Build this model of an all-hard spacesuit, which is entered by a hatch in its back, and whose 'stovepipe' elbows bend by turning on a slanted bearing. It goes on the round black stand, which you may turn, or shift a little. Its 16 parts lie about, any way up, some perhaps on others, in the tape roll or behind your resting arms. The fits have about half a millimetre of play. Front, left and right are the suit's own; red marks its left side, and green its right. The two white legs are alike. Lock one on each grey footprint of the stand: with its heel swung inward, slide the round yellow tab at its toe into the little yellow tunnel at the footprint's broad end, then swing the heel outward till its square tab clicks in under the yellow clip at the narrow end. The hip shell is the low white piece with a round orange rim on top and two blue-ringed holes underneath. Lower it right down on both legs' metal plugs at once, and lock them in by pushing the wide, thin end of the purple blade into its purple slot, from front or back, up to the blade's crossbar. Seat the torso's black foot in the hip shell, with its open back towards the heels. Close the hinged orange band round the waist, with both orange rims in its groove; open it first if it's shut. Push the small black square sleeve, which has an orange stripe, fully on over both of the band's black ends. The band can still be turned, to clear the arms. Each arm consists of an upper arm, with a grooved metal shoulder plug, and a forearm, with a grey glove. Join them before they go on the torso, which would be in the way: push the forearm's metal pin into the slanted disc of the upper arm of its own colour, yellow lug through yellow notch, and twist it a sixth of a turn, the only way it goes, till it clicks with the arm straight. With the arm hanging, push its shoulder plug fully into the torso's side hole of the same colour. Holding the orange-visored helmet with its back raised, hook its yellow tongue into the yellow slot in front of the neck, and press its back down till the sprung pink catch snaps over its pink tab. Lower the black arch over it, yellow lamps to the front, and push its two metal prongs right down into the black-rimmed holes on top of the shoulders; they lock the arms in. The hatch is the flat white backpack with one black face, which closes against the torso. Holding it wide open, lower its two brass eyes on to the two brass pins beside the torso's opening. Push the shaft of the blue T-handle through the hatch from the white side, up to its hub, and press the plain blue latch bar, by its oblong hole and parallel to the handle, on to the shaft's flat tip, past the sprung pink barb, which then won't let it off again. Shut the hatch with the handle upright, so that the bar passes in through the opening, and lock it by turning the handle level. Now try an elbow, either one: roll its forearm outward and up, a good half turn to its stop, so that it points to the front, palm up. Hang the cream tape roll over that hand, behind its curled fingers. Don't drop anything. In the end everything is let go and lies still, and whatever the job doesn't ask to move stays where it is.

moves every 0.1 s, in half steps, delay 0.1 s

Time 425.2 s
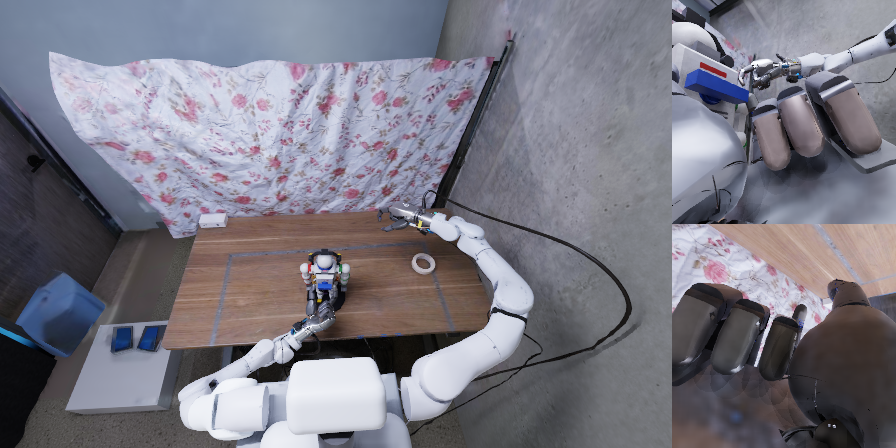C550 R547730445447584508523523405030e615682333 L487760388503411545600502496068e396753290

hold
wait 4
L501516480505498508500
L505534462511496517500
L500540466512492523500
